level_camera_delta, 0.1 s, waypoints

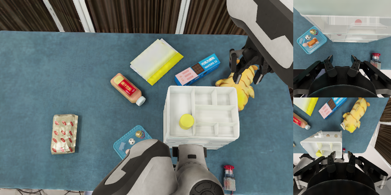R 270 529 268, 0 94 -35, 100 -1 -2, 45. L 110 758 51, 1 97 24, 100 -1 -2, 65. Camera 852, -1 93 37, 100 1 0

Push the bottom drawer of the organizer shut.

R499502498500499501501 L502500499499499501501
